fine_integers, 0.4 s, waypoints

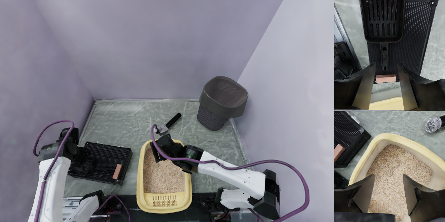R 220 13 200, 59 48 -65, 53 -84 -14, 58. L 173 380 186, 16 38 -91, 98 -17 10, 45. Camera -50 -2 858, 63 -4 -78, -3 -100 3
22018,1291,20046,-24965,-6358,-10749,5807,17330,37952,18604,-21980,-18905,-5661,4529

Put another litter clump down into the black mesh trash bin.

20947,3402,6746,-24835,-6155,-10839,5789,17325,37939,18588,-21999,-18889,-5654,4484
